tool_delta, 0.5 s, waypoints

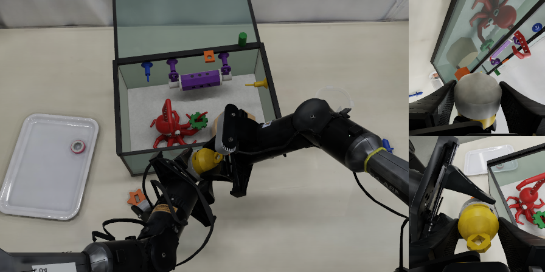R 0 652 236, -75 66 -4, 8 15 99, 52. L -26 673 232, 30 51 81, -58 -57 58, 58. Camera 852, -1 92 40, 100 1 0

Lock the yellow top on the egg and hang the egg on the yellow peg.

R499497509501500500459 L493499498500497501459
